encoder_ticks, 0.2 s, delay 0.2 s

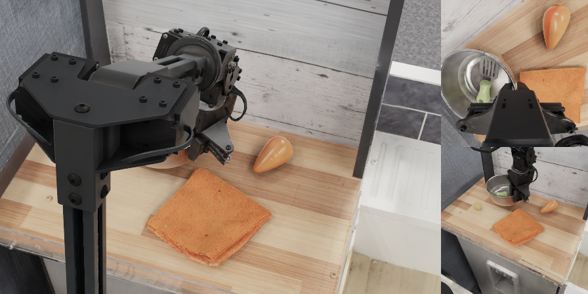R joints 2 16 20 13 49 22, 334 41 59, 9 18 -98, -48 -86 -20, 7. Camera -170 -163 684, 62 21 -76, 32 -95 0
2073,2227,2278,2200,2607,2302,7

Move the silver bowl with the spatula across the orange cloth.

2052,2210,2303,2204,2597,2274,0
